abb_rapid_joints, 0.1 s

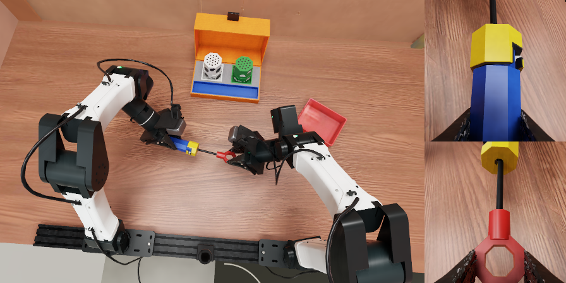R joints 15 90 49 -35 -49 -54, 252 -56 100, -2 77 -64, 96 -16 -22, 35. L joints -5 118 83 -80 42 103, 283 110 94, -36 -63 -69, -93 25 26, 32. Camera 56 -8 814, 32 2 -95, 7 -100 1
T_ROB_R: MoveAbsJ [14.7,89.7,49.4,-35.1,-49.3,-54.2], vmax, fine, tool0;
T_ROB_R: g_MoveTo 34.9;
T_ROB_L: MoveAbsJ [-5.2,117.6,83.1,-80.1,41.7,102.6], vmax, fine, tool0;
T_ROB_L: g_MoveTo 31.9;

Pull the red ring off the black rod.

T_ROB_R: MoveAbsJ [11.7,89.3,47.7,-37.5,-44.0,-56.7], vmax, fine, tool0;
T_ROB_R: g_MoveTo 24.0;
T_ROB_L: MoveAbsJ [-3.4,117.8,83.4,-80.1,36.1,102.7], vmax, fine, tool0;
T_ROB_L: g_MoveTo 0.0;
